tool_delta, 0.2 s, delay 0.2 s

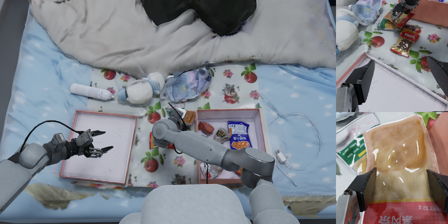R 60 1320 520, 27 87 42, 88 -5 -47, 64. L -243 1123 369, 67 63 40, 51 0 -86, 65. Camera 1365, -1 92 40, 100 1 0

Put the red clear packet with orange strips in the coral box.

R542498427501500500496 L500500500500500500501
